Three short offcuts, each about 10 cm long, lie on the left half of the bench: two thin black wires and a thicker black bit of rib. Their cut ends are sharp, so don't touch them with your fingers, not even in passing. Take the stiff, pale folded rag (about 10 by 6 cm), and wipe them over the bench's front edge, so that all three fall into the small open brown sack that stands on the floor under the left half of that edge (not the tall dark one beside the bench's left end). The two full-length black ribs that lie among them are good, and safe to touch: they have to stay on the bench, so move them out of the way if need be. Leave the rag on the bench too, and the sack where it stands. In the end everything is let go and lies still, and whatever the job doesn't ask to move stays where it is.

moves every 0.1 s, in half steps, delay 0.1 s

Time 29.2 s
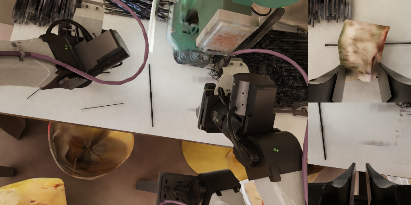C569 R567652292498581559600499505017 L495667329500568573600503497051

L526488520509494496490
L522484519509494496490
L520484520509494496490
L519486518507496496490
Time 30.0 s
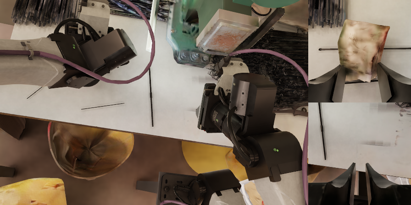C569 R567652292498581559600499505017 L498666332500565576600501499051

hold
hold
hold
hold
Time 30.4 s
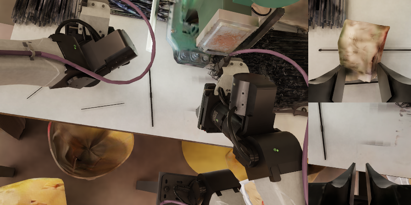C569 R567652292498581559600499505017 L498666332500565576600501499051

L504510499
L505522497
L505530497
L505536495
L500530485498496501490
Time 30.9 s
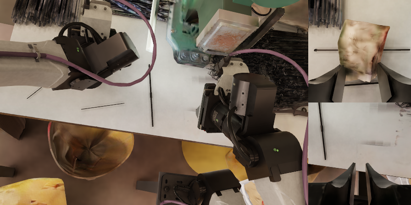C569 R567652292498581559600499505017 L500669332500564576600500499051

L495526472499492502490
L492522455497482503490
L489522441495474503490
L486524425491464506490
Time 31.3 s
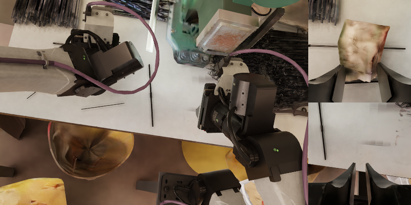C569 R567652292498581559600499505017 L504669329498562579600496505051

L480524416490456509490
L475524412490454511490
L468524409490458515490
L464524410491474519490
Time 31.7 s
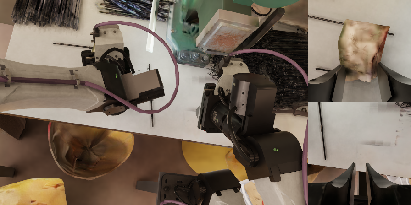C569 R567652292498581559600499505017 L510669318488563577597491523051

L464524410489488521490
L466522410490502523490
L472522410490512523490
L475522412489516521490
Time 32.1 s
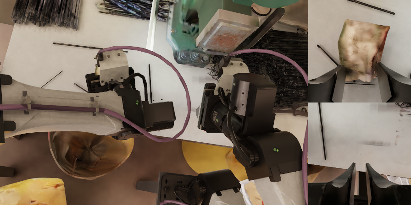C569 R567652292498581559600499505017 L514669304489562578597491521051

L475522414489518521490
L469522413491518521490
L464520412492520523490
L459518407492520523490
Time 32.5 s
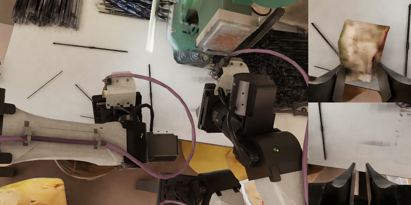C569 R567652292498581559600499505017 L518669293497562579599490511051

L454514405492518525490
L446480429490512523490
L442442462494504522490
L420436511493486520490
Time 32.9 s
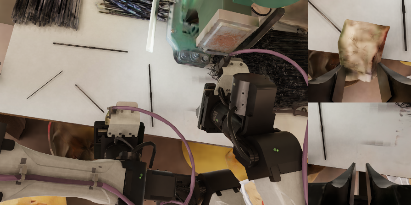C569 R567652292498581559600499505017 L517669279503563578600495501051

L406432544493474514490
L395442555493468512490
L383460560493464512490
L372482557492464517490
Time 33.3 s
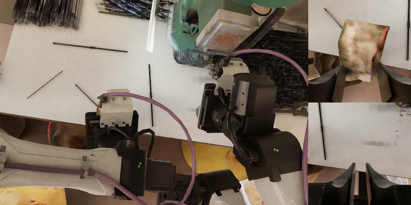C569 R567652292498581559600499505017 L510661288492564576598493516051

L367494554492462517490
L393492534492472517490
L397488533491472513490
L393486534491470513490
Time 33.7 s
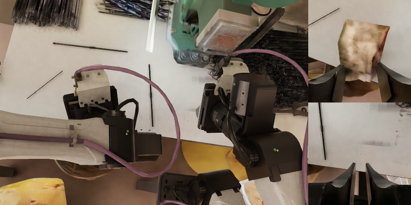C569 R567652292498581559600499505017 L501662295482564574595494529051

L377488543491466513490
L395486532491472513490
L398488527489472513490
L395488526489472513490
